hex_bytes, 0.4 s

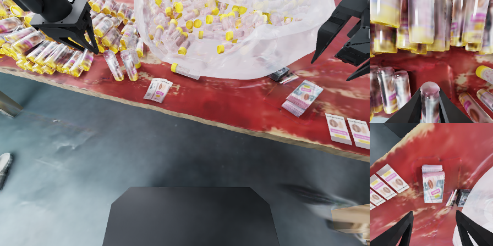R 262 171 218, 10 99 9, -68 0 74, 58. L -233 228 347, 11 98 19, 99 -8 -13, 20. Base. Camera 274, 0 86 51, 100 -1 0

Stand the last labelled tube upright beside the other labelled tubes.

8008008008008008006A67EE8746DF693B229A2FFF800800800
